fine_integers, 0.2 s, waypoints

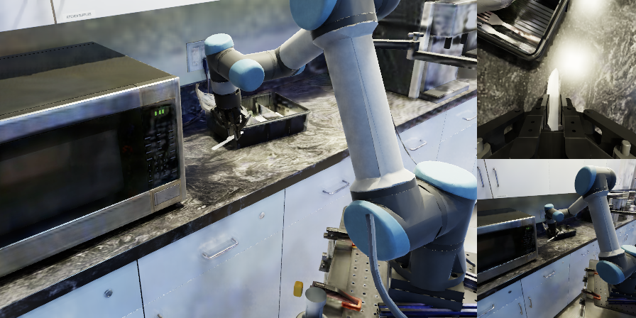R 539 -363 289, -7 -23 -97, -96 28 0, 13. Camera 149 851 866, 26 -85 -46, -96 -30 0
53904,-36295,28866,17585,-23530,2085,1321

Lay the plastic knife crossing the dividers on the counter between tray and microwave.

55132,-26559,24517,21620,-20586,2171,0
